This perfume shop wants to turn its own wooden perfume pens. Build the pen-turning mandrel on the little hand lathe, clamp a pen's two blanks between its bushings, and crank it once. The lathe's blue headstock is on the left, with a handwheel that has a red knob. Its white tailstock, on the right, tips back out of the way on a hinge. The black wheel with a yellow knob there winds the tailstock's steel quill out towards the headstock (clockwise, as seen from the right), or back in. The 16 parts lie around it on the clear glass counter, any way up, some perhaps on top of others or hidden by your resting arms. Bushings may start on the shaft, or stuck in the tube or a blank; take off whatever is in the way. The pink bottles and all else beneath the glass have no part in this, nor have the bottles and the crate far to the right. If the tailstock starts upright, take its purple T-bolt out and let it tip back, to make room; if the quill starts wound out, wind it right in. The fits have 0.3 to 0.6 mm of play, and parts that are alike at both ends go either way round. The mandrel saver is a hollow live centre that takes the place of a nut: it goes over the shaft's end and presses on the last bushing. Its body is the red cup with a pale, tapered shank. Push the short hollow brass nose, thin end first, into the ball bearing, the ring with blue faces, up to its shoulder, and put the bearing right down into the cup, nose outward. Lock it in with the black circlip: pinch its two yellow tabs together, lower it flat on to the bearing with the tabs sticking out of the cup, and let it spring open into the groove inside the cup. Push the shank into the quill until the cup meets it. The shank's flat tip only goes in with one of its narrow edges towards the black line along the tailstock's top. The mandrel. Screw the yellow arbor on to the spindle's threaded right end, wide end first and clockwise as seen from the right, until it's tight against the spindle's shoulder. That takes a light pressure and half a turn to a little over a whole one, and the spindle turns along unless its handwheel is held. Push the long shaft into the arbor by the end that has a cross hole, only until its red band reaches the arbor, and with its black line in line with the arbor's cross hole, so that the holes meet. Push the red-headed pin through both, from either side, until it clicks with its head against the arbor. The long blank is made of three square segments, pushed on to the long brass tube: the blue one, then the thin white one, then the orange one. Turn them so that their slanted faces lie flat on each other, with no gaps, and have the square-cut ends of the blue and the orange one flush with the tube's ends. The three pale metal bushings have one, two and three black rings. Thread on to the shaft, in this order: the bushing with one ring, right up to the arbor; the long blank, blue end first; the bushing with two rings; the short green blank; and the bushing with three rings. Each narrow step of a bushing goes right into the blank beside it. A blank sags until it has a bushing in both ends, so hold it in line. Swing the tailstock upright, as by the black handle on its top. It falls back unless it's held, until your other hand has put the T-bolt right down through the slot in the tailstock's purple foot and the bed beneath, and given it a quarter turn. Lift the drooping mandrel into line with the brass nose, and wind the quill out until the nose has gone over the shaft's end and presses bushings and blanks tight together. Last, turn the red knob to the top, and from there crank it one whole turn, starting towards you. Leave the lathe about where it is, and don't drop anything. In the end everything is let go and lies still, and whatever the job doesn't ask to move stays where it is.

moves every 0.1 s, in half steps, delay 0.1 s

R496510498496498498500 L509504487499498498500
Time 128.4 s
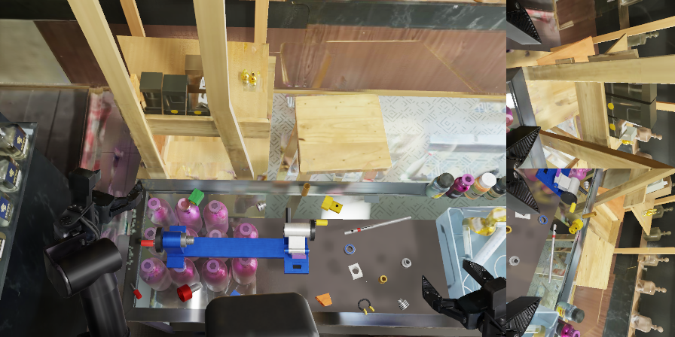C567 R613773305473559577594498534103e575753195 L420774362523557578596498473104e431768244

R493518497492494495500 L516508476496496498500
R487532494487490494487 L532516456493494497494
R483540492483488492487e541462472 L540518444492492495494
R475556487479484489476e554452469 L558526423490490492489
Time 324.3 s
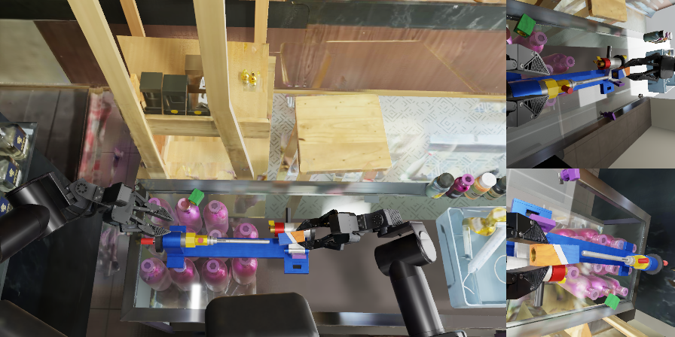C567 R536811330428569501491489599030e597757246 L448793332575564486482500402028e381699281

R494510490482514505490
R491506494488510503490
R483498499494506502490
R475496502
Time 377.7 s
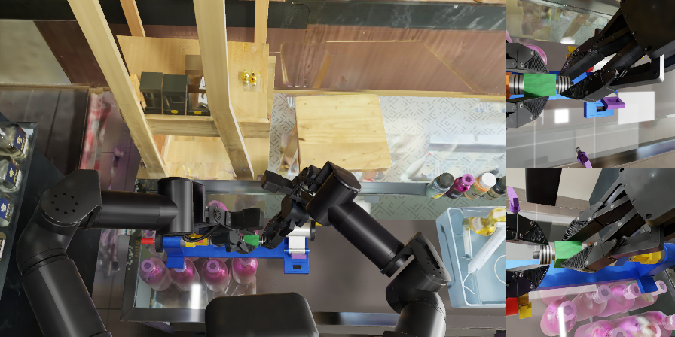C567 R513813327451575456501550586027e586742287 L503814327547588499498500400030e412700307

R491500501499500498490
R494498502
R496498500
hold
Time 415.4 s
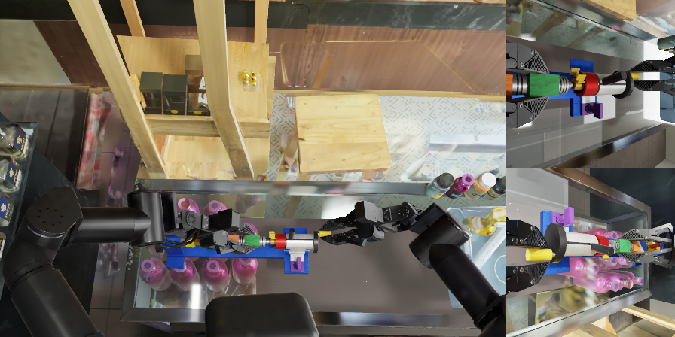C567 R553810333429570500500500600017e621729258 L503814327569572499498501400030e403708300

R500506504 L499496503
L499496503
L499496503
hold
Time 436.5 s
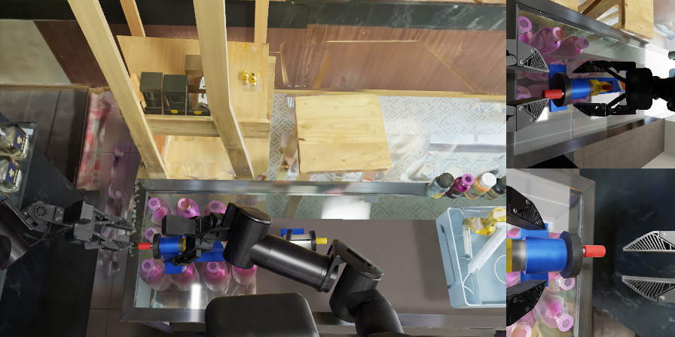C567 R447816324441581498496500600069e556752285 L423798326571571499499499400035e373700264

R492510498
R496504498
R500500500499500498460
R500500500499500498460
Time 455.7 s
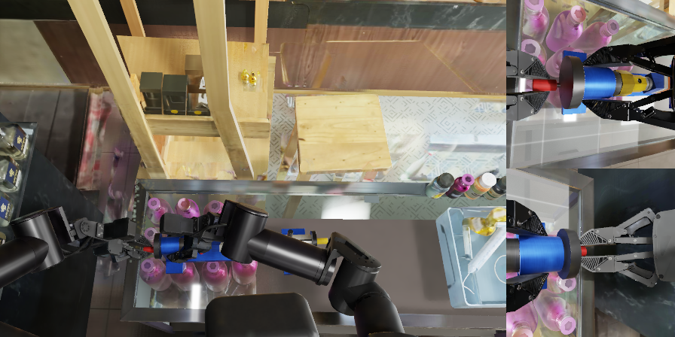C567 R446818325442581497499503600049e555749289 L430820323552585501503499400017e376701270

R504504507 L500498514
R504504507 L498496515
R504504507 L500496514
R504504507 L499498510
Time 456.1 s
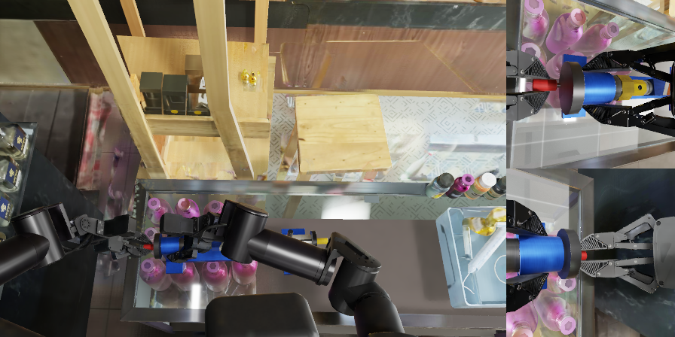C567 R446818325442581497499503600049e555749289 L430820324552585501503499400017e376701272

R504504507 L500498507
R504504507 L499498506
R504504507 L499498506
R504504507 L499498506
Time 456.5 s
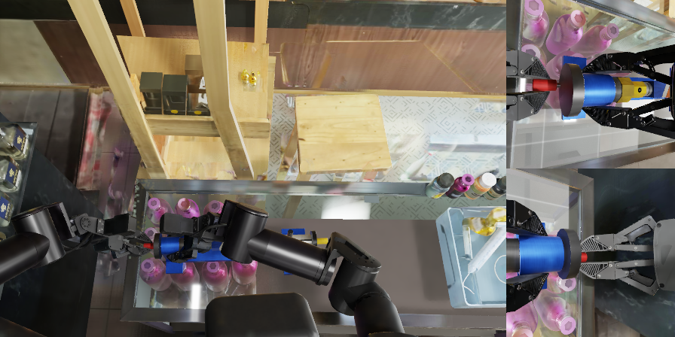C567 R446818325442581497499503600049e555749289 L430820325552585501503499400017e377701272

R504504507 L499498506
R504504507 L500498504
R504504507
R504504507
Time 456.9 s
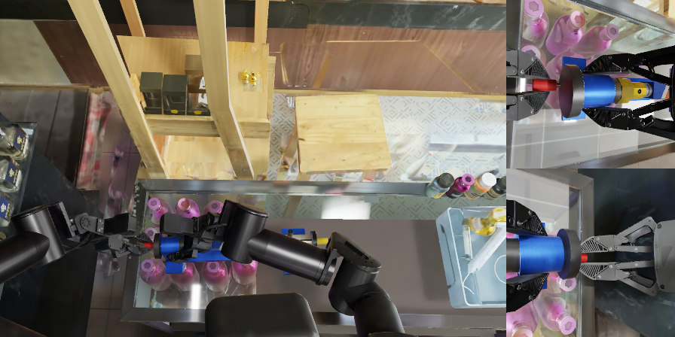C567 R446818325442581497499503600049e555749289 L430820325552585501503499400017e377701272

R504504507
R504504507
R504504507
R504504507
R504504507 L500496507
R504504507 L499494513
R504504507 L500490514
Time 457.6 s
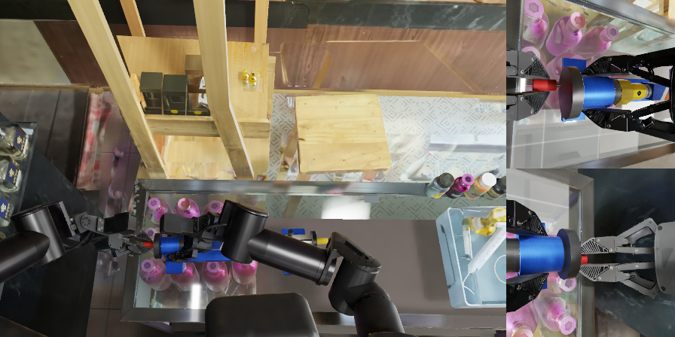C567 R446818325442581497499503600049e555749289 L430820326552585501503499400017e377701272

R504504507 L499488513
R504504507 L499488510
R504504507 L500488507
R504504507 L500488504
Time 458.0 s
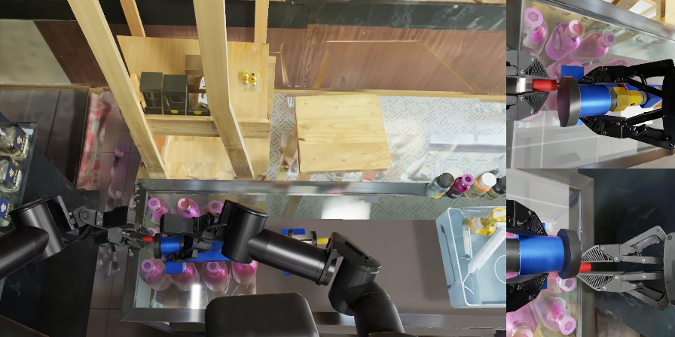C567 R446818325442581497499503600049e555749289 L430817329552585501503500400017e377700273

R504504507 L499486503
R504504507 L499484503
R504504507 L500484500
R504504507 L499484498
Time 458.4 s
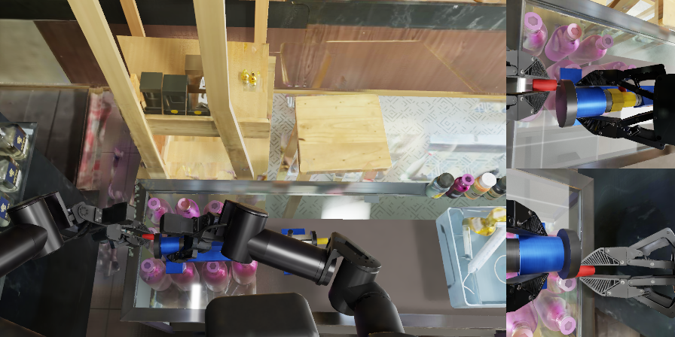C567 R446818325442581497499503600049e555749289 L430814330552585501503499400017e377699272

R504504507 L501484497
R504504507 L500486496
R504504507 L500486493
R504504507 L501486490
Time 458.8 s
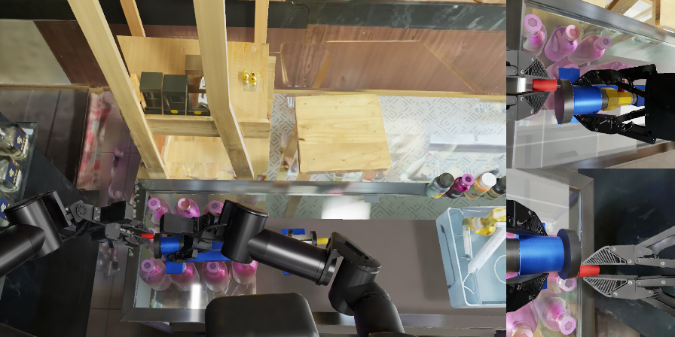C567 R446818325442581497499503600049e555749289 L430811330552585501503499400017e375698270

R504504507 L500486488
R504504507 L501488487
R504504507 L500490486
R504504507 L500492486
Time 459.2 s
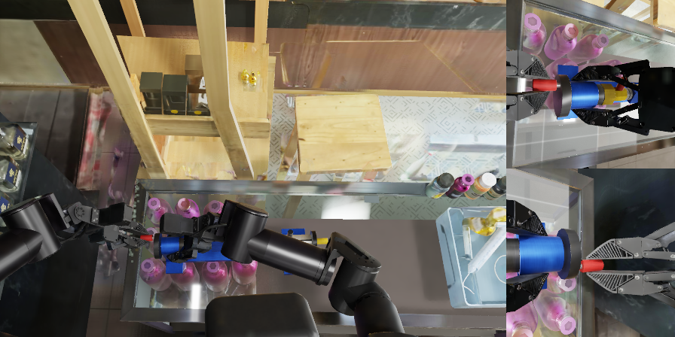C567 R446818325442581497499503600049e555749289 L430808328552585501503499400017e374697266

R504504507 L501492483
R504504507 L500496488
R504504507 L501498490
R504504507 L500498488
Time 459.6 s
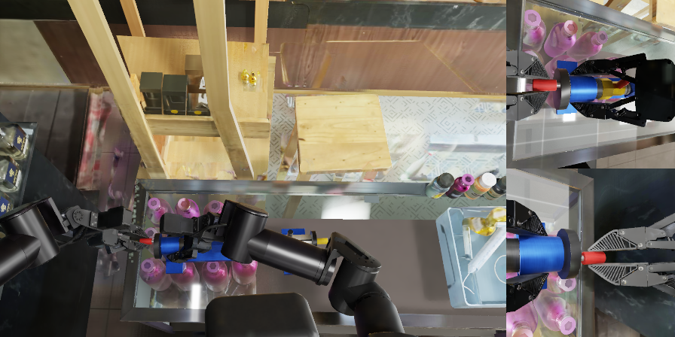C567 R446818325442581497499503600049e555749289 L430807325552585501503499400017e373697262

R504504507 L500498488
R504504507 L500500488
R504504507 L501502487
R504504507 L500502488
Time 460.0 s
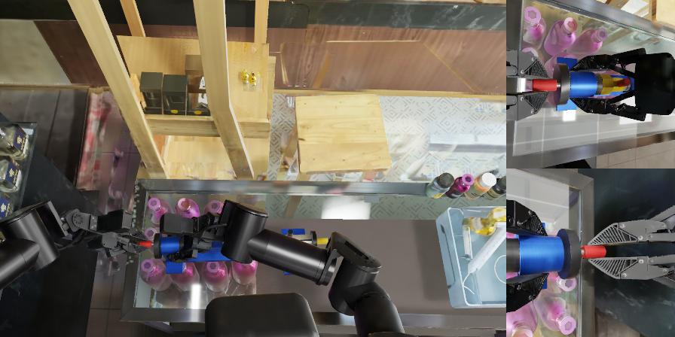C567 R446818325442581497499503600049e555749289 L430807323552585501503499400017e372698260

R504504507 L500500493
R504504507
R504504507
R504504507
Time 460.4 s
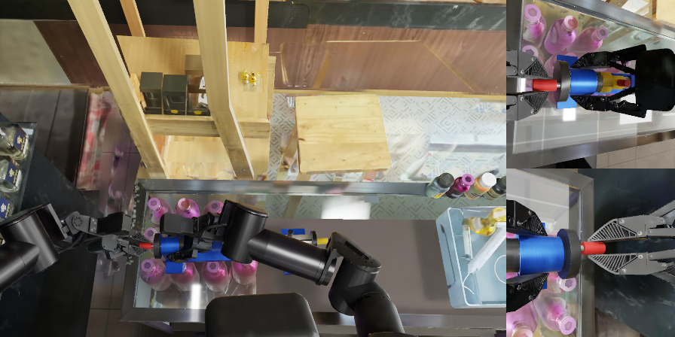C567 R446818325442581497499503600049e555749289 L430807322552585501503499400017e372698259

R504504507
R504504507
R504504507
R504504507
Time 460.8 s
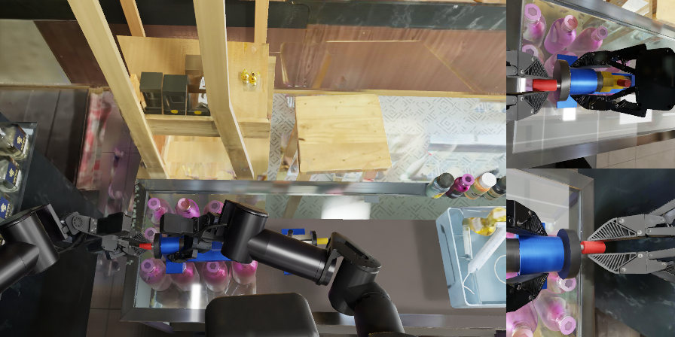C567 R446818325442581497499503600049e555749289 L430807322552585501503499400017e371698259

R504504507
R504504507
R504504507
R504504507
R504504507
R504504507
R504504507
R504504507502502499514
R504504507
R507500507502502499516
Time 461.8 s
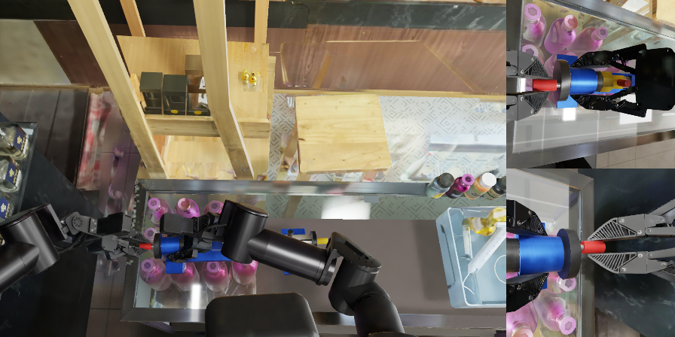C567 R446818325442581498499502600053e556749289 L430807322552585501503499400017e371698259

R508494502500502500509
R518478503500500500505e521486515
R525462503e531482519
R538450512
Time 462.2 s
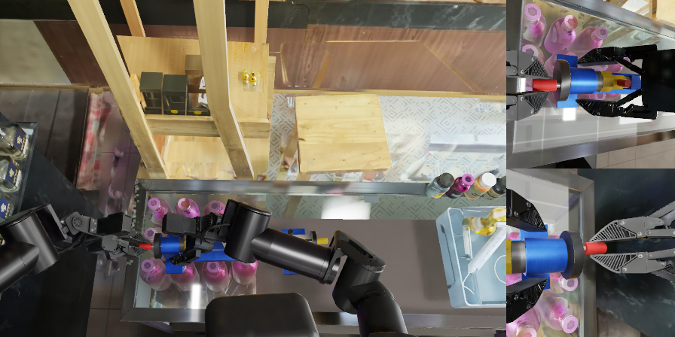C567 R449816325442581498500503600065e558748290 L430807322552585501503499400017e371698259

R538442507
R538448507501502494488
R535456506503500489488
R534462502506498480471
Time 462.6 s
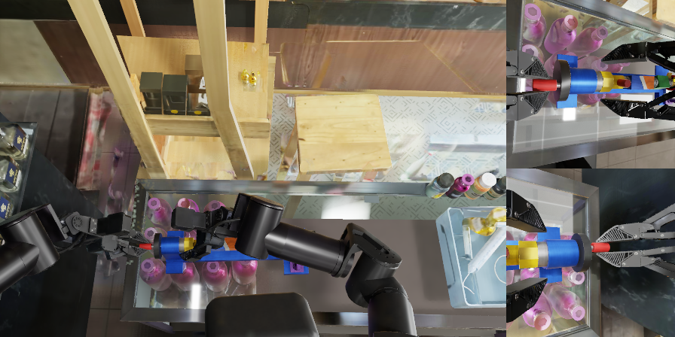C567 R457807325445583498500502600060e564744293 L430807322552585501503499400017e371698259

R540468503507498470477
R534468498508496467462
R532468499508496467472
R525476498507496474475
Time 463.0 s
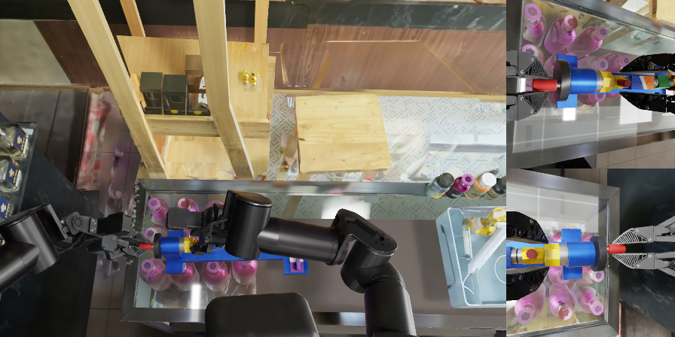C567 R464802325461592501500499600031e561737298 L430807322552585501503499400017e371698259

R517480501507498481487
R510490501504498491494
R500494504
hold
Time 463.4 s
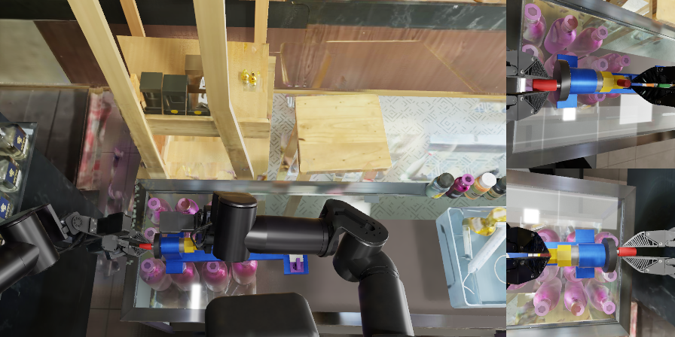C567 R468798324474597504497495600003e555731303 L430807322552585501503499400017e371698259

hold
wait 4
R498508501
R498516501
R498516501
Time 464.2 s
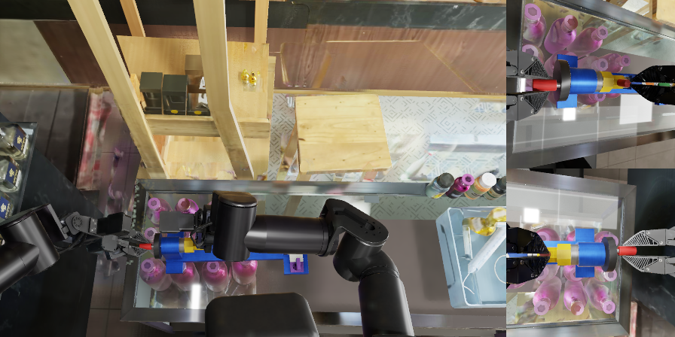C567 R468799325474597504497495600003e555731303 L430807322552585501503499400017e371698259

R500514500
R500512500
R500512500
R500508500e499490506
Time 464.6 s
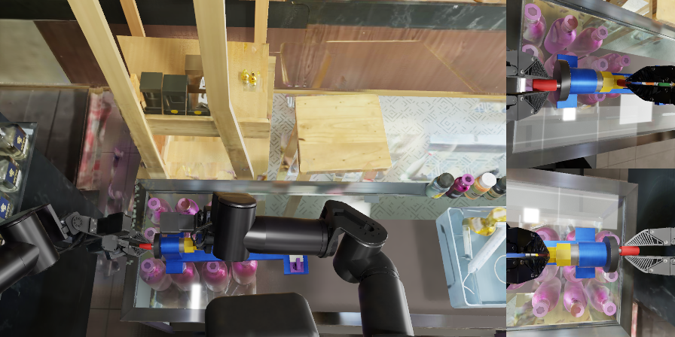C567 R468801325474597504497495600003e555731303 L430807322552585501503499400017e371698259

R500506500e499490506
R500504500
R502504499
R502506499
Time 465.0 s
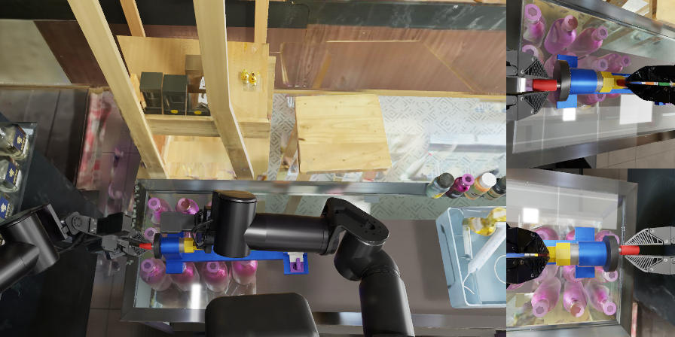C567 R468802325474596504497496600003e556730303 L430807322552585501503499400017e371698259

R502506499
R501504497
R501504497
R502506499
R502506499
R501504497
R501504497
R501506497
R503492498 L500500500500500500514
R508480497
R513462499 L500500500500500500514
R515452502 L493506497498498501506
R524458504499502503505 L491502496499498503511
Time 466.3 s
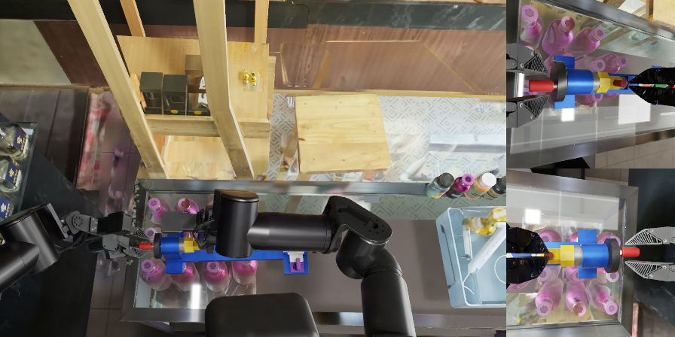C567 R470797324475597503497496600003e558729304 L431806322553585501502500400030e371698258

R534466509500502504505 L486500497499500503510
R553476509500502507507 L477484498499500503507
R565482506499502510506 L467470500
R584484506499504513512 L460454504
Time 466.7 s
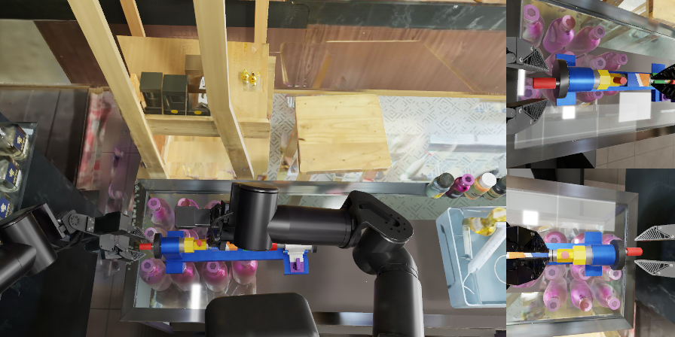C567 R478791325471596502498497600007e568725304 L429803321553585500501499400039e371699255

R596484503499502513509 L458446505
R612482505500502514515e645462453 L464454506
R619480505498504515511e650454434 L471466506
R619482513499506513515 L481488503
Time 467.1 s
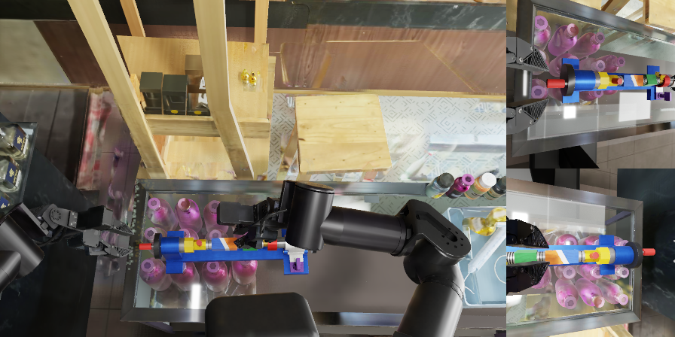C567 R497788325461592501499499600020e593721297 L423793321553585500501499400039e369701246

R606484507499504513510 L489500502
R587488502499502510511 L493508500
R575494502500504507507 L492508498
R552496500499502506507 L492508498
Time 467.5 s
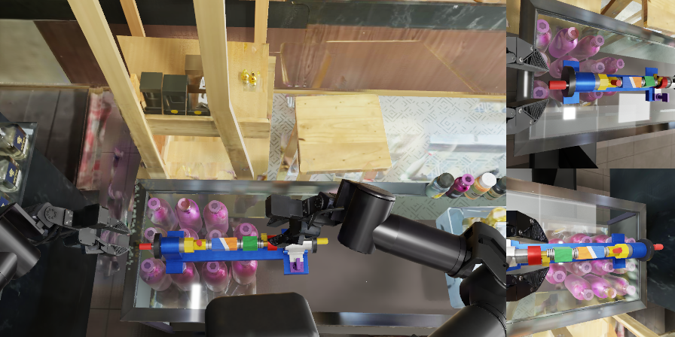C567 R517784327453588501501499600034e614714283 L422791322553585501502500400039e369702244

R539498499498502504500 L492508498
R519498500 L492508498
R508502502 L492508498
L494508499
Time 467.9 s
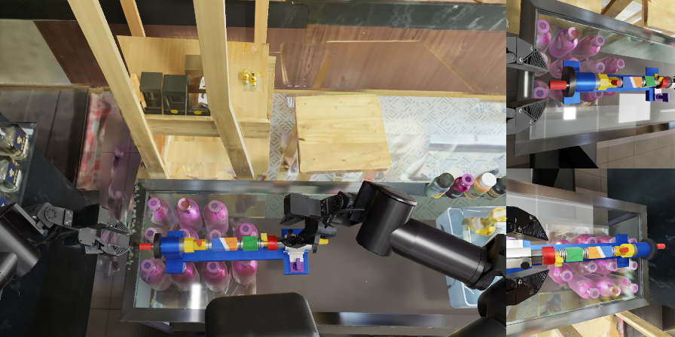C567 R523784327451587501502500600039e619712277 L422791322553585501502500400039e369702244

L496506498
L499504498
hold
hold
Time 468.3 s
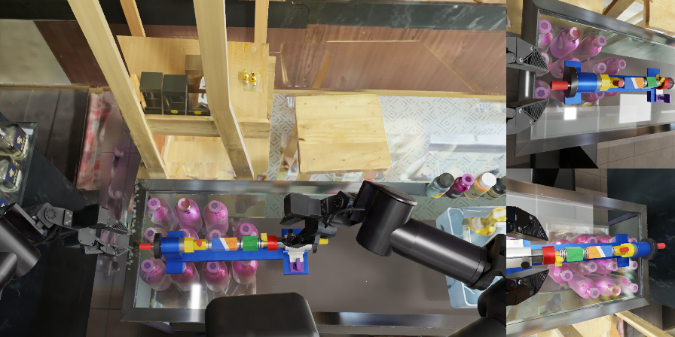C567 R523784327451587501502500600039e619712277 L421791322552585501502500400039e369702244

hold
hold
hold
hold
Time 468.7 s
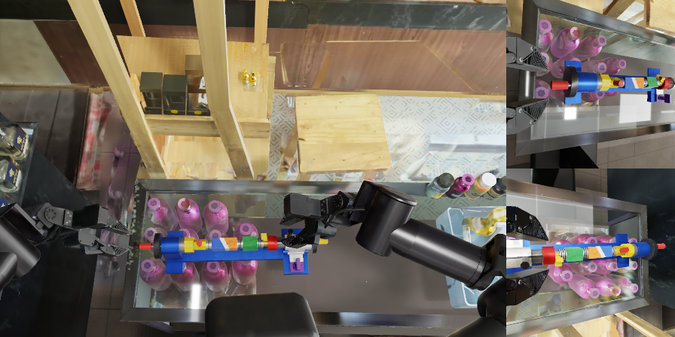C567 R523784327451587501502500600039e619712277 L421792322552585501502500400039e369702244

hold
hold
hold
hold
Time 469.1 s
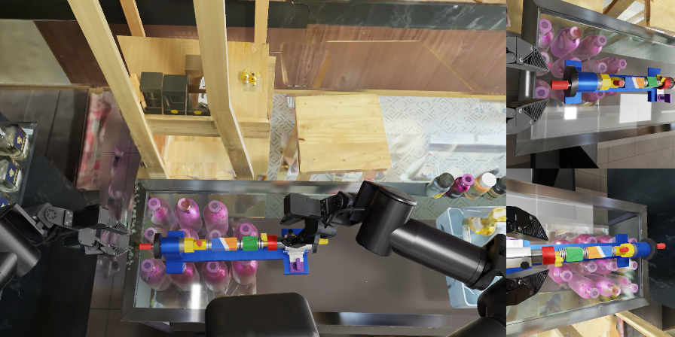C567 R523784327451587501502500600039e619712277 L421792322552585501502499400039e369702244

hold
hold
hold
hold
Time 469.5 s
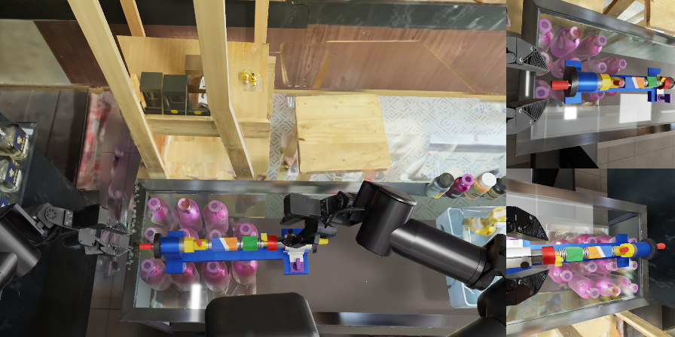C567 R523784327451587501502500600039e619712277 L421792321552585501502499400039e369702244

done
